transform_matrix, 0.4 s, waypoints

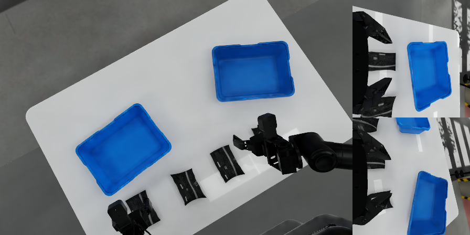R 335 -168 119, 52 6 -85, -12 -98 -14, 99. L 305 336 102, 44 -1 -90, 0 -100 1, 100. Camera 365 109 1167, 13 -7 -99, -48 -87 0
right matrix: 0.846 -0.123 0.519 0.335 -0.177 -0.983 0.057 -0.168 0.503 -0.140 -0.853 0.119; gripper: 0.099
left matrix: 0.899 0.003 0.438 0.305 0.007 -1.000 -0.007 0.336 0.438 0.010 -0.899 0.102; gripper: 0.100

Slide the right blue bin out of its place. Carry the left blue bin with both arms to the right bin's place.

right matrix: 0.768 -0.271 0.580 0.379 -0.367 -0.929 0.053 -0.319 0.524 -0.254 -0.813 0.116; gripper: 0.100
left matrix: 0.852 0.076 0.519 0.370 0.159 -0.980 -0.117 0.373 0.500 0.182 -0.847 0.115
